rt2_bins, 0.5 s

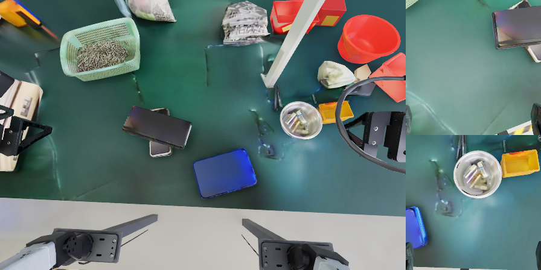R 278 -346 309, 47 3 -88, 4 -100 -1, 98. L 284 331 281, 43 -14 -89, -36 -93 -3, 98. Camera 152 -50 619, 32 4 -95, 4 -100 -2

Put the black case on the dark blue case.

0 128 128 128 128 128 128 0 143 93 101 129 123 73 0
